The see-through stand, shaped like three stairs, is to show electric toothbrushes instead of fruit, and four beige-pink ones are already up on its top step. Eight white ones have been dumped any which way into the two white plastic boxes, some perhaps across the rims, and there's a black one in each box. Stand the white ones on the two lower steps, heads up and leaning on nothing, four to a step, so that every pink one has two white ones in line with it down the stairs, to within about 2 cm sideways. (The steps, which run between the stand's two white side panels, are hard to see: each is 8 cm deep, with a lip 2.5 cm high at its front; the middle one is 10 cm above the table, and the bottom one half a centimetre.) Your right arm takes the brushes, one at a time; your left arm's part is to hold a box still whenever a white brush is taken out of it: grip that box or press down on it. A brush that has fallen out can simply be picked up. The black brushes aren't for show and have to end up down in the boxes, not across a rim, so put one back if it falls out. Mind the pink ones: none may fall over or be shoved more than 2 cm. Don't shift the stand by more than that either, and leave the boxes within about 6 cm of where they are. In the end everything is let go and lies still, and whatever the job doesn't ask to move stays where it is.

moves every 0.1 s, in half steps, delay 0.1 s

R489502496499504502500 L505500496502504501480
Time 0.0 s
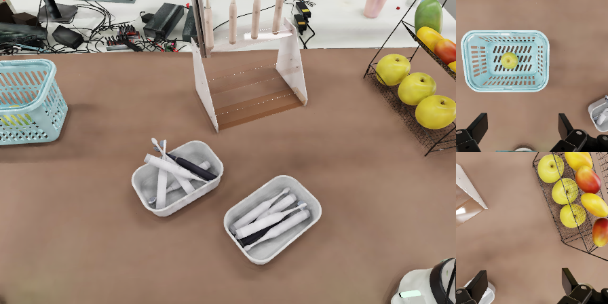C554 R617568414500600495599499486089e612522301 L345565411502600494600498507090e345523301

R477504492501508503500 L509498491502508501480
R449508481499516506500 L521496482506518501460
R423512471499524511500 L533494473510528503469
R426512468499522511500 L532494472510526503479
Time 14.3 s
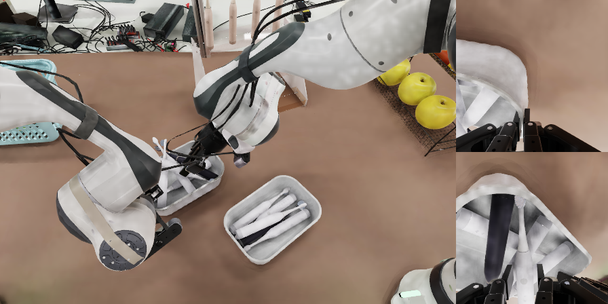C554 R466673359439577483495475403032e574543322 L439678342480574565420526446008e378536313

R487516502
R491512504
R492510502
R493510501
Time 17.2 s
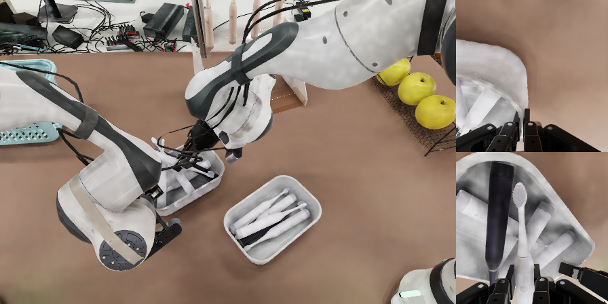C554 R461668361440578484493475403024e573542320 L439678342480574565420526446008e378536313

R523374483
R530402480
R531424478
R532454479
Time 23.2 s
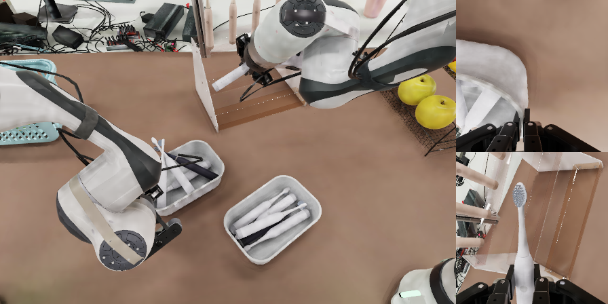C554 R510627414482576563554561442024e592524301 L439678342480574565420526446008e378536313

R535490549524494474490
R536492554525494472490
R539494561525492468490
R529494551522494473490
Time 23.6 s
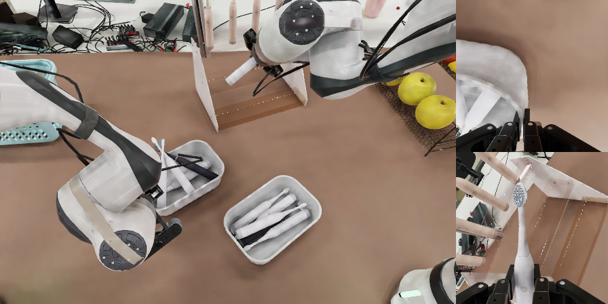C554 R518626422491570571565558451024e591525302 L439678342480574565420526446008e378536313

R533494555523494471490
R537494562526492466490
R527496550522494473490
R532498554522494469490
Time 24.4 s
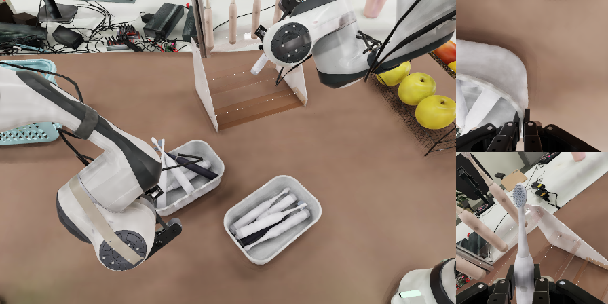C554 R532626439508555583582544463024e587529308 L439678342480574565420526446008e378536313

R535500565524494454490
R534502570524494449490
R530504569524494445490
R527504567522496444490
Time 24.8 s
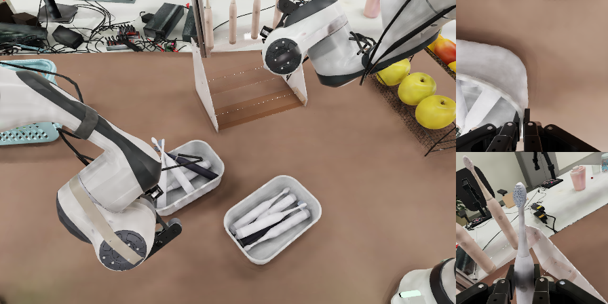C554 R540627449519544588590529466024e582532312 L439678342480574565420526446008e378536313

R520506566521496445490
R516508566519498446490
R509514567515496456490
R503516564512496466490
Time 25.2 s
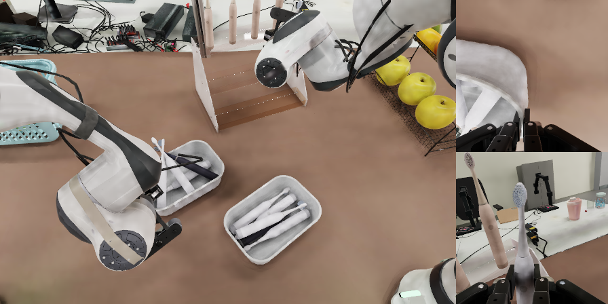C554 R547629458530530591594510466024e576538317 L439678342480574565420526446008e378536313

R495510550509494475490
R491512541507494483490
R489514533504494489490
R488512525503494490490
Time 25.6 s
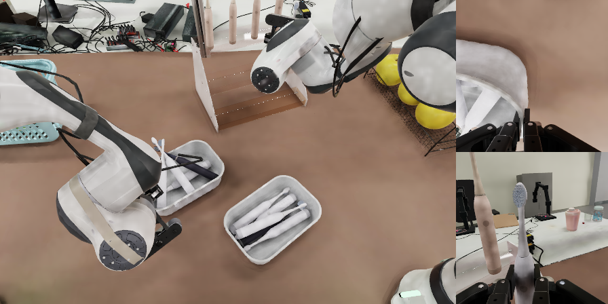C554 R548633464533524591594502466024e571545321 L439678342480574565420526446008e378536313

R489514519502494492490
R488512514502494492490
R488512509501492494490
R487512507503492495490
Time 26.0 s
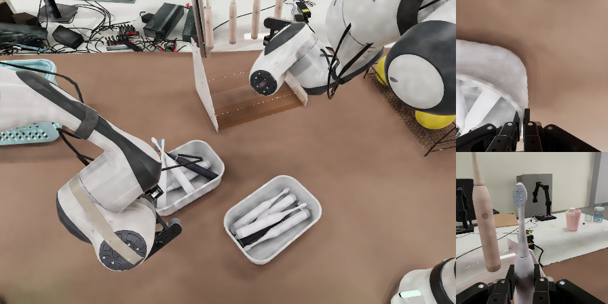C554 R548636466533524591594501466024e569548323 L439678342480574565420526446008e378536313

R488508505503494495490
R488508505502494497490
R488508505504494497490
R488504505504494497490
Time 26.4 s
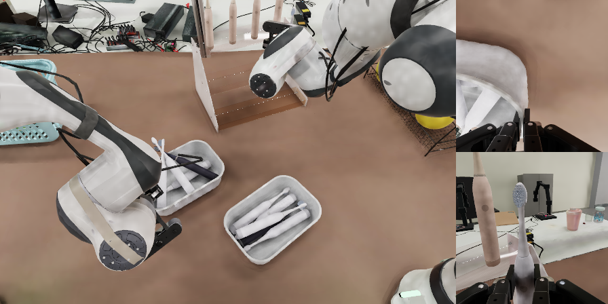C554 R548639466533524591594499466024e569549324 L439678342480574565420526446008e378536313

R488500505504494497490
R488494505504494497490
R488492505504494497490
R489492503504494497490
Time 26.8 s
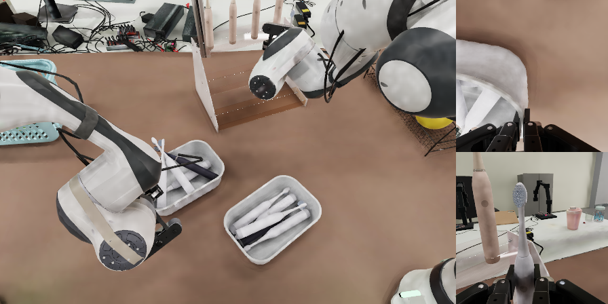C554 R548640467533524591594499466024e568550325 L439678342480574565420526446008e378536313

R489492503504494497490
R492494502
R493496501
R496498500
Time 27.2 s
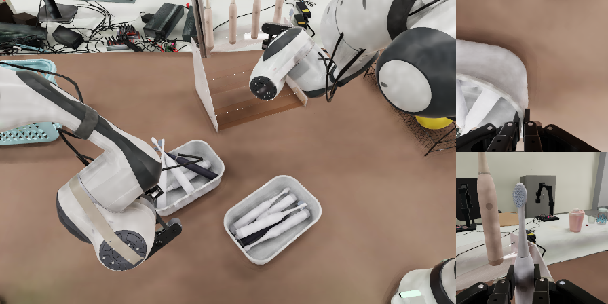C554 R547639467532522592595499468024e568550325 L439678342480574565420526446008e378536313

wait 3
R499502497
R499506497
R499508497
R499510497
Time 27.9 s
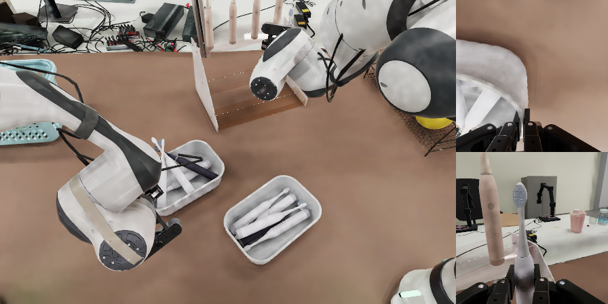C554 R547639467531522592595499468024e568550325 L439678342480574565420526446008e378536313

R501508498
R500508500
R500508500
R500508500
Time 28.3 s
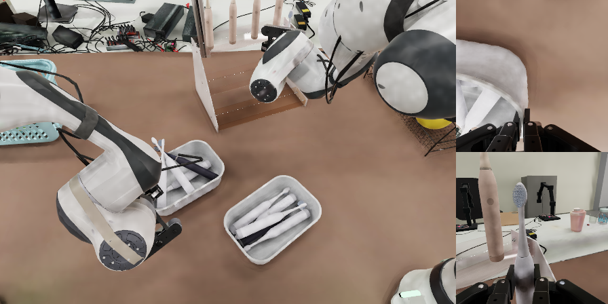C554 R547641467531522592595499469024e568551325 L439678342480574565420526446008e378536313

R500508500
R500508500
R500512500
R500514500
R500516500
R500520500
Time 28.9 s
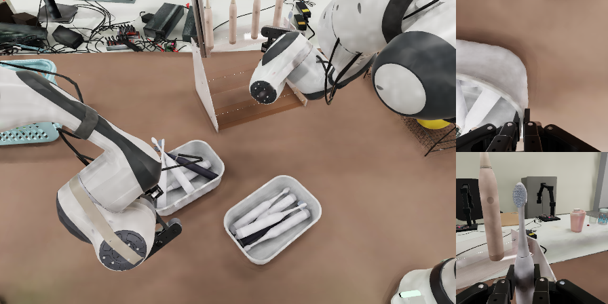C554 R547641467531521593595499468024e567551325 L439678342480574565420526446008e378536313

R500522500
R500524500
R500500500
R500500500500500500490
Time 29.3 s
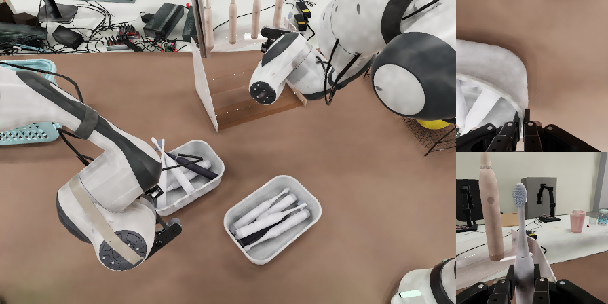C554 R547641467531521593595498468024e567551325 L439678342480574565420526446008e378536313

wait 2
R500500500500500500530
R500500500500500500530
R500500500500500500530
R500502500500500500522
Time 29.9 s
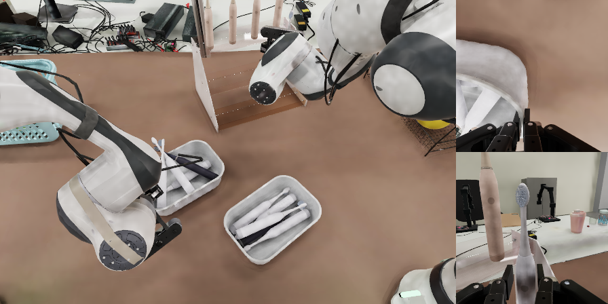C554 R547641467531521593595498469036e567551325 L439678342480574565420526446008e378536313

R501502498500500500513
hold
hold
hold
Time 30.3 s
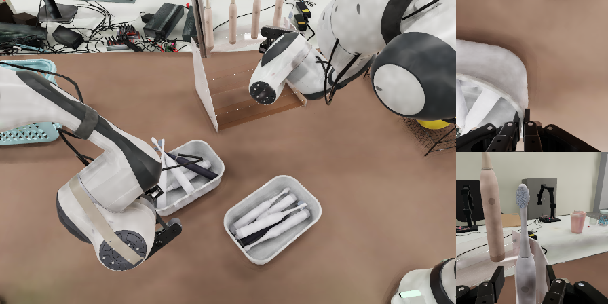C554 R547641467531520593595499469054e567551325 L439678342480574565420526446008e378536313

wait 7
R499500493
R498498487
R492496468
R488494452
R481486428
R478476408496500500500
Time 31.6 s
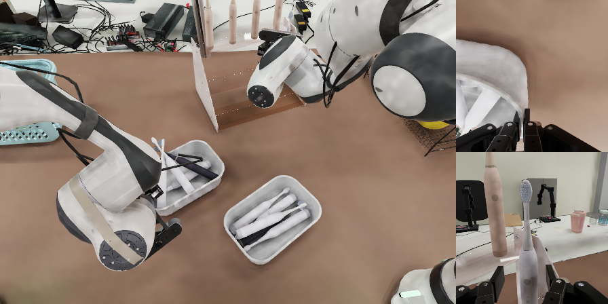C554 R545642465531520593595498469054e567551324 L439678342480574565420526446008e378536313

R485474421
R486472414487502502500
R487474408480506503500
R495478419479506500500
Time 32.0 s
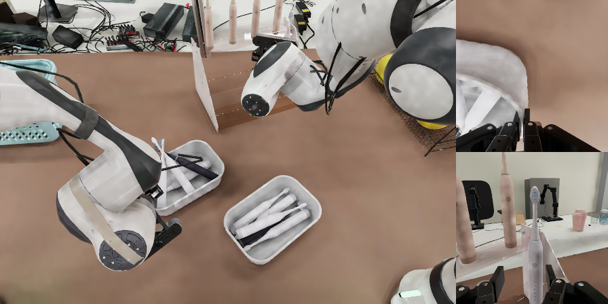C554 R539640455529522593595499470054e567546319 L439678342480574565420526446008e378536313

R483478415470504500500
R475482410462504499500
R476486420464502498500
R465490419461500501489
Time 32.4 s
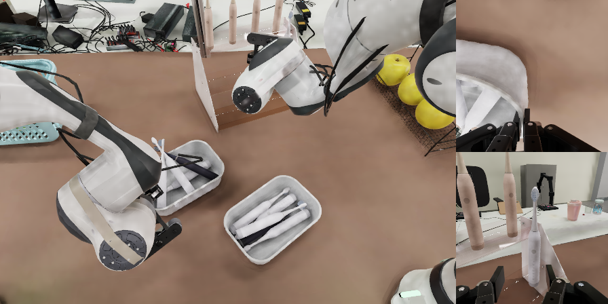C554 R535638445532532589594496468054e570540314 L439678342480574565420526446008e378536313

R457496417456498501489
R458500419457498503490
R451500420457496503489
R446500420457496503489
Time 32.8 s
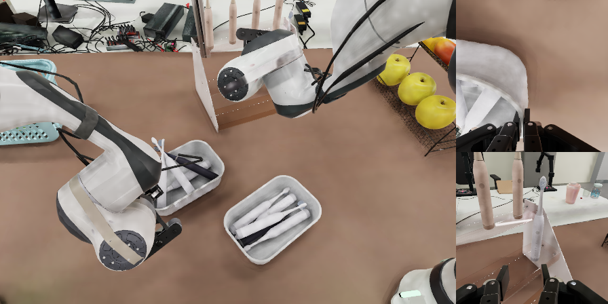C554 R528637435533547582594491467042e573536311 L439678342480574565420526446008e378536313

R444502420456494505489
R438502422458494506500
R433500426458494506500
R432498430460494505500
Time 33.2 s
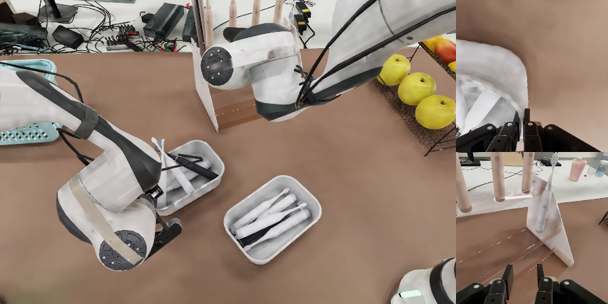C554 R520639422532563571595486470031e575534308 L439678342480574565420526446008e378536313

R449496451470496504500
R450496454471496502500
R446498449469496503500
R436500442466496504500
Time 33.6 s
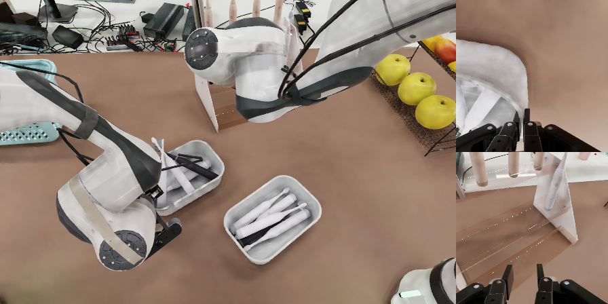C554 R511639413529573562595484474031e575533307 L439678342480574565420526446008e378536313

R446498454472496505500
R441500453470496504500
R438504452468496505500
R427508446465496506500
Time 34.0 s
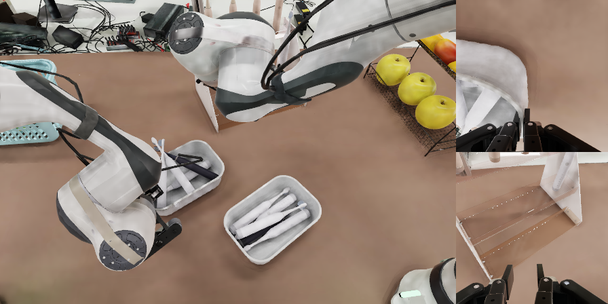C554 R503639404527582551596482478031e574534306 L439678342480574565420526446008e378536313

R437508460472496505500
R433510460472496505500
R430512457469496506500
R421514449464496507500
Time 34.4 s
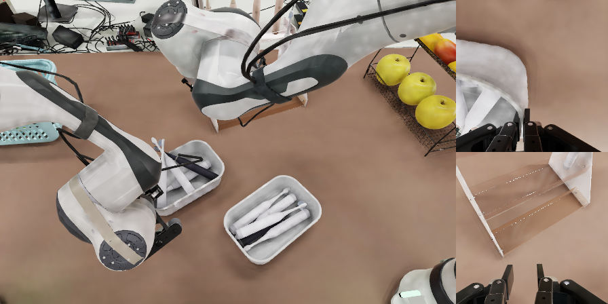C554 R495641395525588540597481482031e572535307 L439678342480574565420526446008e378536313

R432510462471496507500
R430510461470496508500
R426512456467494509500
R419512448463494509500
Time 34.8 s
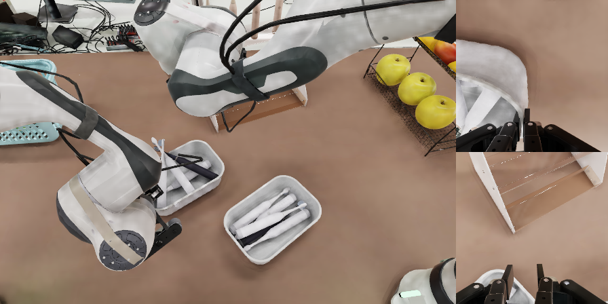C554 R486642387522593528597482485031e569538309 L439678342480574565420526446008e378536313

R432510462470496508500
R429510463469496510500
R425514458466494511500
R420514451463494514500
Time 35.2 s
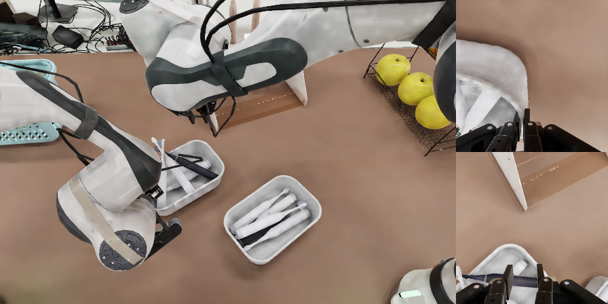C554 R478644379519597515598483489031e565543312 L439678342480574565420526446008e378536313

R413516447460494514500
R410518443456492517500
R419518452460494514500
R422518459459494516500
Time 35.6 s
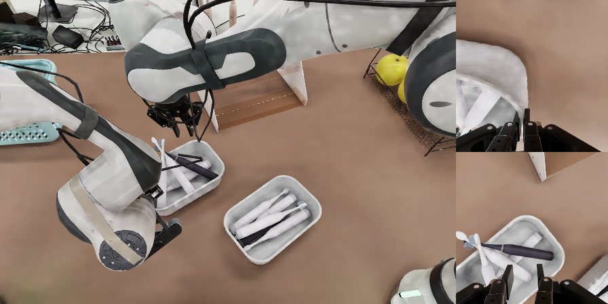C554 R468647369514599498599486494031e561548315 L439678342480574565420526446008e378536313

R428516465462494515500
R434514470465494517500
R444510478471496516500
R451508482473496515500
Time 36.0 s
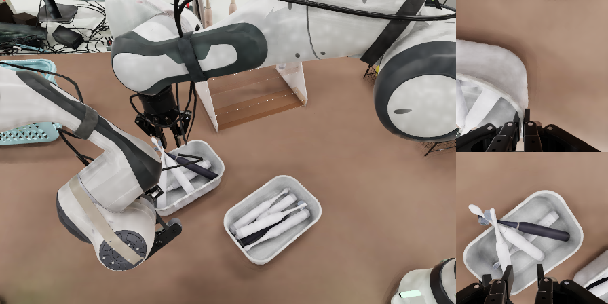C554 R461650362510598482599490499031e558556319 L439678342480574565420526446008e378536313

R457504483476496514500
R462504486479496513500
R466502488480496512500
R467502489482498511500
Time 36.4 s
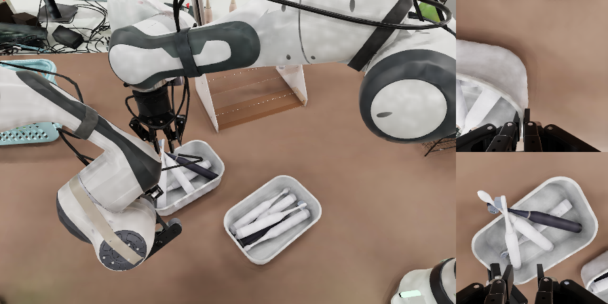C554 R457651359506596473600494501031e556561322 L439678342480574565420526446008e378536313

R472500493485498510500
R472500493485498510500
R473502492482498511500
R476500494485498510500
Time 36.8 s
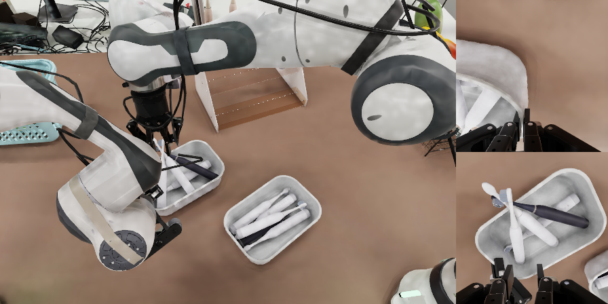C554 R455652358505595468600496502031e555564323 L439678342480574565420526446008e378536313

R478500499488498509500
R481498501492498507500
R483494502493500508500
R484494500494500506500
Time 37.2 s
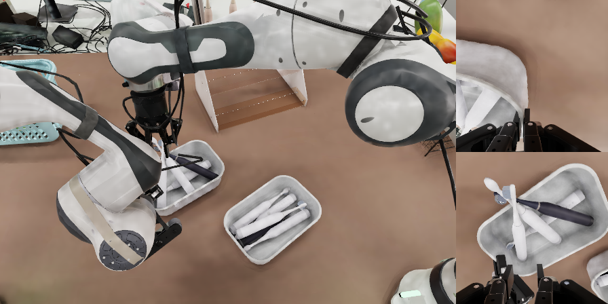C554 R454653357504593465600497502031e554566324 L439678342480574565420526446008e378536313

R486494501494500506500
R489496503497500505500
R494500503
R498502503
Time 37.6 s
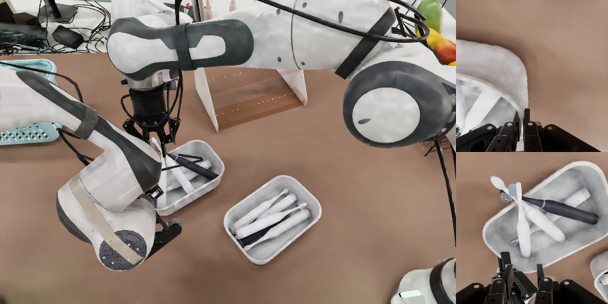C554 R452652357501593463600499502031e554567325 L439678342480574565420526446008e378536313

hold
hold
hold
hold
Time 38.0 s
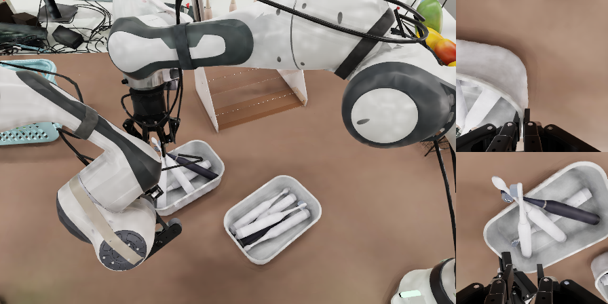C554 R452652357501593462600500502031e554568325 L439678342480574565420526446008e378536313

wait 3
R497514498
R496528500
R493558501
R490584501
R491576500
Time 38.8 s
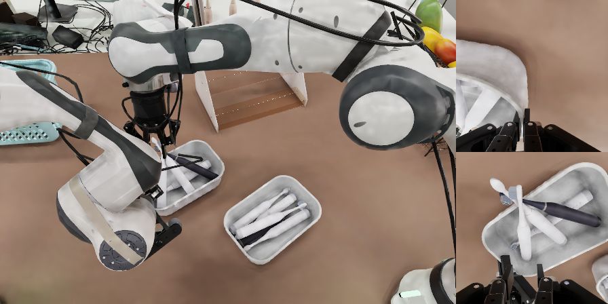C554 R452655357501593463600499502031e553569325 L439678342480574565420526446008e378536313

R492578498
R493576496503500502500
R494574490
R498572483
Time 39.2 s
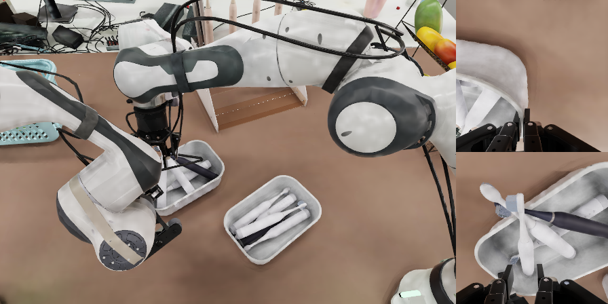C554 R451667357501593462600500502031e552574326 L439678342480574565420526446008e378536313

R503566479
R505562478
R505550482
R506542485
